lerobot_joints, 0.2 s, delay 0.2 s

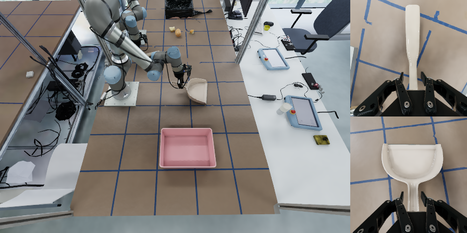R joints 78 -83 131 -150 -89 -4, 489 -337 72, 21 -2 -98, -14 -99 -1, 55. L joints -142 -85 -139 -45 90 -72, 113 19 67, 0 0 -100, 34 -94 0, 56. Camera 439 -1131 998, -1 48 -88, 100 0 -1
{"right_j1.pos": 77.7, "right_j2.pos": -82.9, "right_j3.pos": 130.7, "right_j4.pos": -149.9, "right_j5.pos": -89.3, "right_j6.pos": -4.3, "right_grip.pos": 63, "left_j1.pos": -141.9, "left_j2.pos": -85.3, "left_j3.pos": -139.2, "left_j4.pos": -44.9, "left_j5.pos": 90.0, "left_j6.pos": -72.2, "left_grip.pos": 64}

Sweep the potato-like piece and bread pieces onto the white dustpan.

{"right_j1.pos": 77.7, "right_j2.pos": -81.4, "right_j3.pos": 131.6, "right_j4.pos": -152.3, "right_j5.pos": -89.3, "right_j6.pos": -4.4, "right_grip.pos": 17, "left_j1.pos": -141.6, "left_j2.pos": -86.9, "left_j3.pos": -140.3, "left_j4.pos": -42.3, "left_j5.pos": 89.8, "left_j6.pos": -71.9, "left_grip.pos": 17}
